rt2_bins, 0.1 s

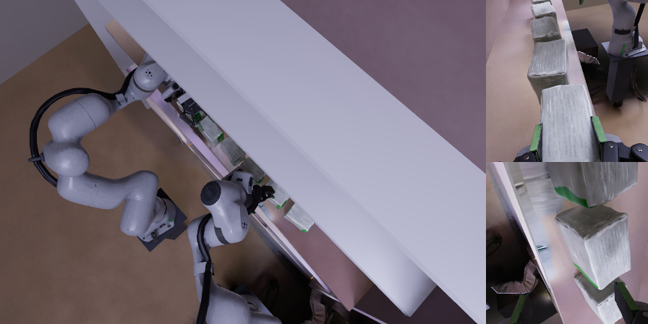R 336 -34 92, 38 -29 -88, 90 -10 42, 88. L 395 345 73, -6 -90 -42, -100 8 -2, 52. Camera 164 -108 1237, 19 20 -96, 73 -68 0

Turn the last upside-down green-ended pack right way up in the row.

0 123 135 131 136 127 127 0 128 128 128 128 128 128 220
